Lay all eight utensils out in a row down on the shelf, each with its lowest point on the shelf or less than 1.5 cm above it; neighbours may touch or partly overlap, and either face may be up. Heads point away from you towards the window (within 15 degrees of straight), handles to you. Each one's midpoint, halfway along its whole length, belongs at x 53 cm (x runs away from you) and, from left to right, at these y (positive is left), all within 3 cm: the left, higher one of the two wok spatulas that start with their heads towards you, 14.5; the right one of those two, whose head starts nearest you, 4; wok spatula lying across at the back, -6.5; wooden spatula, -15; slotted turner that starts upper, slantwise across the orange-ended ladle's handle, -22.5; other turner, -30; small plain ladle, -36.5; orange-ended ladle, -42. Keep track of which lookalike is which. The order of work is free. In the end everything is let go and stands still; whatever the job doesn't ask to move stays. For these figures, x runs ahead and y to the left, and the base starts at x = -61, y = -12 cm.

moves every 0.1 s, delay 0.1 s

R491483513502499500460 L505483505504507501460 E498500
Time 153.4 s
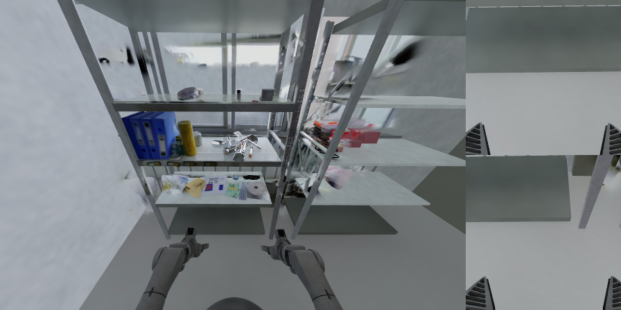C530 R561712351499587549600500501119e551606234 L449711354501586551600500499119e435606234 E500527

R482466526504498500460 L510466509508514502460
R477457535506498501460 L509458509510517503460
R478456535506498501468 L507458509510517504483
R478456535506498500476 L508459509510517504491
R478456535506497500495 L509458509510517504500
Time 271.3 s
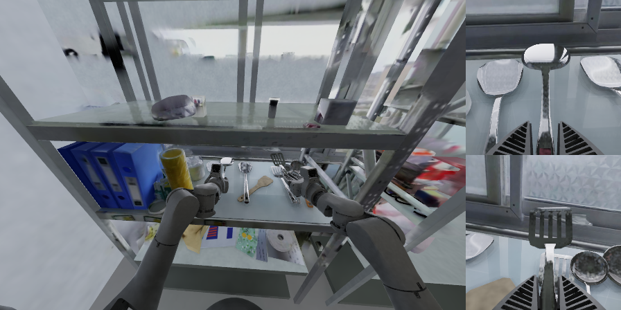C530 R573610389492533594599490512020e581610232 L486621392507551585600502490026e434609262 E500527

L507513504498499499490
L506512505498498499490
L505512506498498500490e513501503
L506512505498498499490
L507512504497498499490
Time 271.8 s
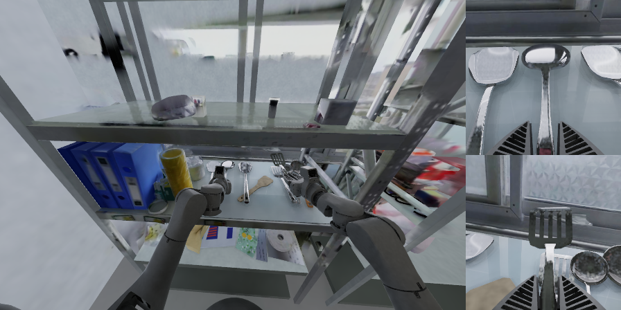C530 R573610389492533594599490512020e581610232 L489627394505555584600501493026e437609263 E500527

L505508503
L502506502
L500507501
L500506500500500500514
L500503499500500500514
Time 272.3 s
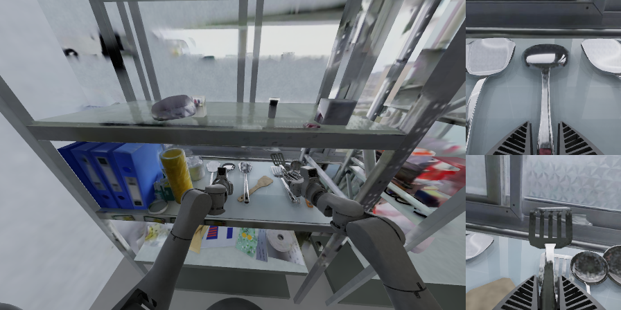C530 R573610389492533594599490512020e581610232 L490631395505556583600500494031e439609264 E500527

L500501499500500500514
hold
hold
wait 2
L507477497503505500500
L513454493506510499500
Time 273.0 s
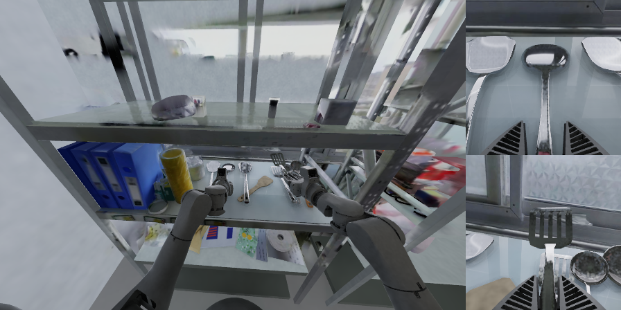C530 R573610389492533594599490512020e581610232 L491628394506555583600500492039e438609264 E500527

L509466495504508499500
L501488499502503501500
hold
hold
hold
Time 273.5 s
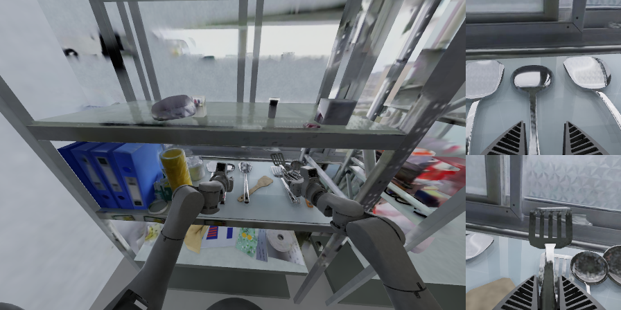C530 R573610389492533594599490512020e581610232 L493620393512551585599500485039e435608266 E500527

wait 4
L510498501500503499500e499498505
L536492505501511499500e493493517
L565489506503521499500e484484532
L579488504503527500500e476475544
L575494499502530502500e472465550
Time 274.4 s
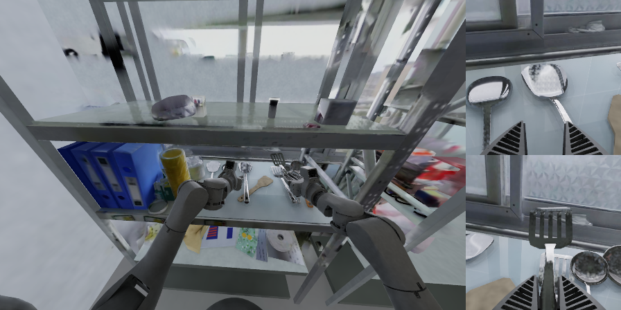C530 R573610389492533594599490512020e581610232 L522617392540549577589499454039e429600277 E500527

L560500495500529503500e470458550
L539506494498525504500e470455545
L518508497497520505500e474456537
L502507501497514504500e479462526
L495503503498507502500e486475515
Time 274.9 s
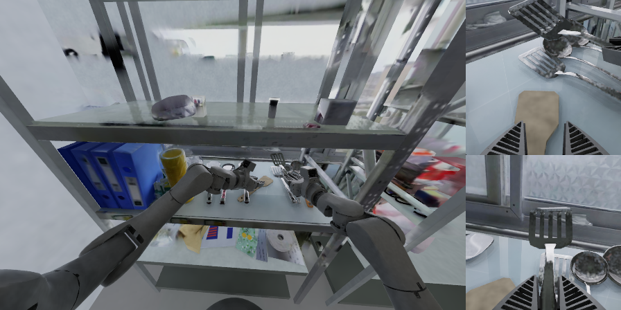C530 R573610389492533594599490512020e581610232 L538622387563556554565500424039e419585294 E500527

L495500505e493489506
L498499503
hold
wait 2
L501506501
L502511503
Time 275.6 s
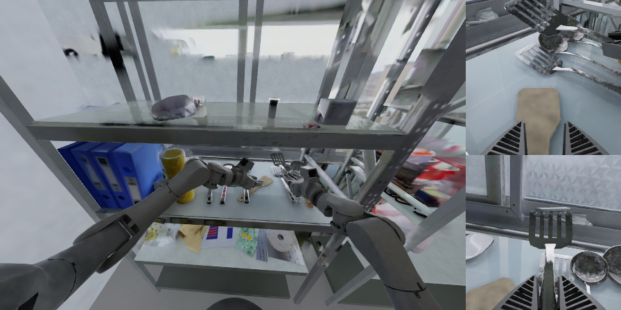C530 R573610389492533594599490512020e581610232 L538622388564556553564499423039e416581296 E500527

L500514505500499501500
L500514506
L501514505501498500500
L501509504
L501511502
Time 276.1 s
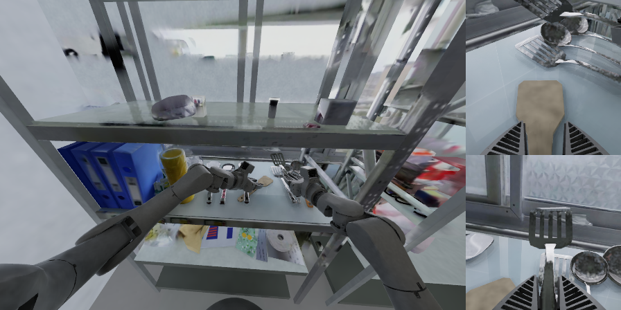C530 R573610389492533594599490512020e581610232 L539628390563556554566500424039e417581296 E500527

L502512504
L502511502
L501505501500500500461
L500502501500500500461
L499501500500500500477
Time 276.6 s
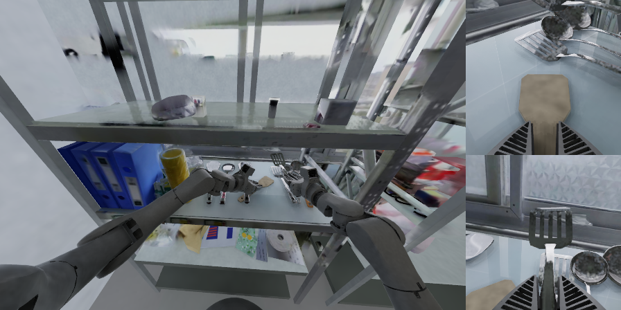C530 R573610389492533594599490512020e581610232 L539632391563556554566499425023e418582296 E500527

L499501500500500501477
L499501500500500501477
L499496500501500499490
L499492501503500497490
L501492507503498498490
L503496513501497499490
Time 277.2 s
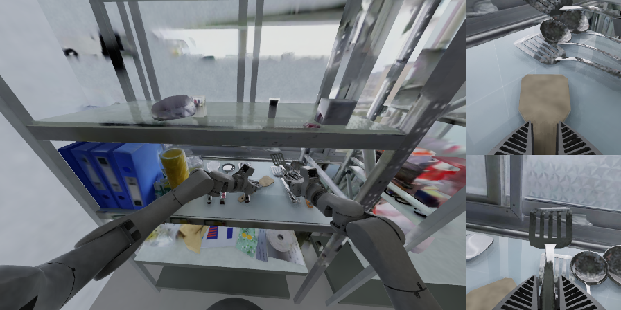C530 R573610389492533594599490512020e581610232 L540630391563554556566500425023e418583295 E500527

L505497516500497500490
L505497517501496500490
L505497516501496500490
L506499514500497500490
L506497516500497500490
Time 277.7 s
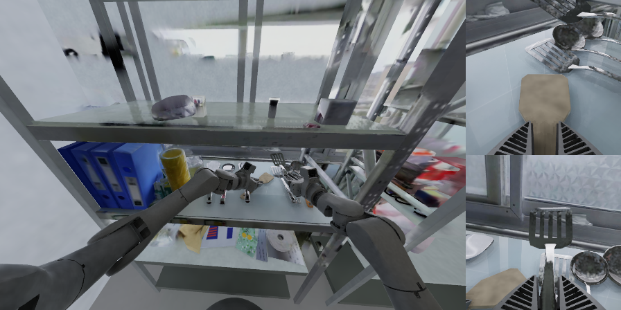C530 R573610389492533594599490512020e581610232 L542630399560554559571499429023e424584298 E500527

L505497515501497500490
L504497515501494500490
L504497515501491500490
L506497515500490499490
L505500512500492500490
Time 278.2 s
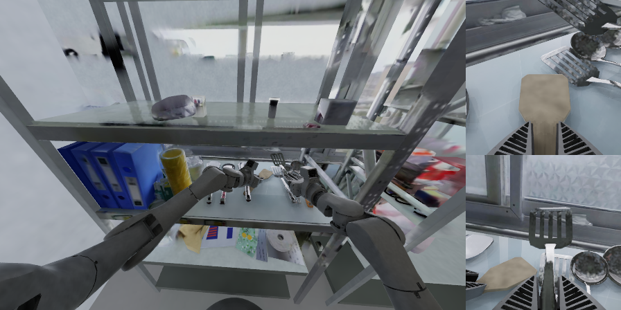C530 R573610389492533594599490512020e581610232 L544630406552553567579500438023e433586299 E500527

L501500506500487500490
L497500502500482500490
L500501496499482499490
L500501496499482499490
L499501497499481499490
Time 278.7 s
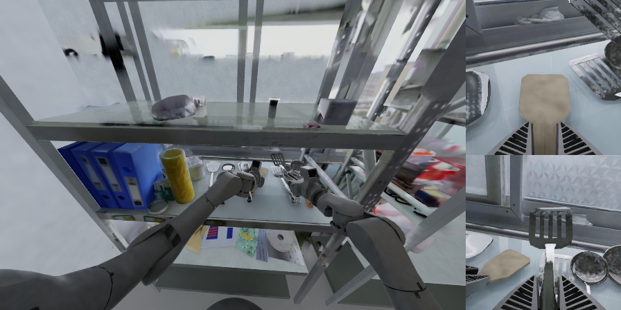C530 R573610389492533594599490512020e581610232 L541630408531553579593501462023e446592295 E500527

L500499497499480499490
L500499497500480499490
L500499497500481498490
L503503497498489498490e533500489
L504506498496497499490e520499493
